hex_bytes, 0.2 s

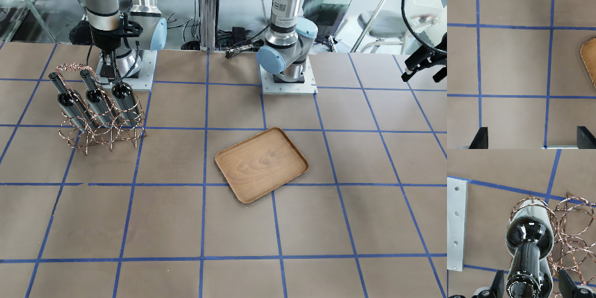R -325 582 598, -21 98 -4, 21 1 -98, 59. L 552 455 488, -2 100 3, -100 -2 -5, 88. Camera 820, 5 87 49, 100 -5 0

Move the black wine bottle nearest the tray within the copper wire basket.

80381C80B800800800551800800800800800800000
